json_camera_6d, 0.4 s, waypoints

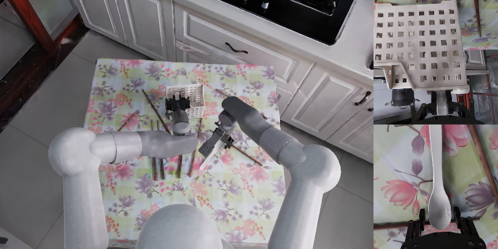R 143 72 1300, -5 44 90, -78 -57 24, 49. L -37 -101 1210, -9 -55 83, -99 9 -5, 16. Camera 1243, 1 -40 -92
{"right": {"position": [0.143, 0.072, 1.300], "rotation": [-0.622, 0.688, -0.374, -0.782, -0.575, 0.242], "gripper": 0.049}, "left": {"position": [-0.037, -0.101, 1.210], "rotation": [0.051, 0.833, 0.551, -0.995, 0.093, -0.048], "gripper": 0.016}}

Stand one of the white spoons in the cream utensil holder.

{"right": {"position": [0.143, 0.074, 1.301], "rotation": [-0.621, 0.688, -0.374, -0.782, -0.574, 0.243], "gripper": 0.048}, "left": {"position": [-0.038, -0.098, 1.214], "rotation": [0.054, 0.833, 0.550, -0.994, 0.096, -0.048], "gripper": 0.000}}
